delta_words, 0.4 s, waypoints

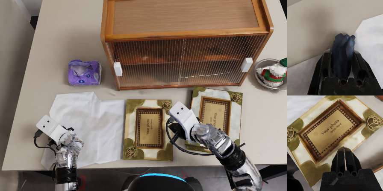R 44 790 277, -56 72 41, 61 2 79, 0. L -378 841 285, -66 60 45, 57 1 82, 31. Camera 860, -5 89 45, 100 6 0

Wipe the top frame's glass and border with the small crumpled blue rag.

R right 0 tipaway 0 L right 2 up 4 away 3 tipaway 1 close 31
